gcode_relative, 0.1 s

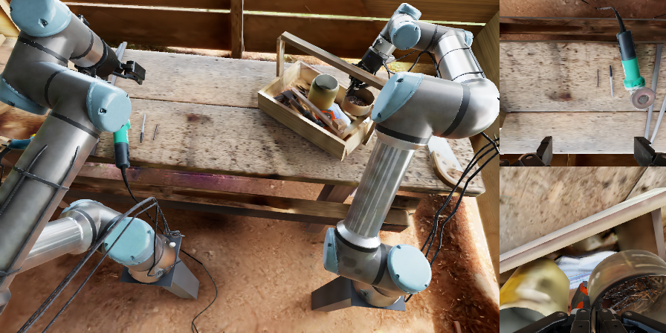R 684 -295 144, -25 33 -91, -86 -51 5, 6. L 372 421 412, 46 1 -89, -1 100 1, 87. Camera -180 44 963, 50 3 -86, 9 -100 2

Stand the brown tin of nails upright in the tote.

T1 G91 G1 X0.0 Y0.1 Z-6.4 A0.0 B0.0 C0.0 S0.3
T2 G91 G1 X0.0 Y0.0 Z0.0 A0.0 B0.0 C0.0 S87.6
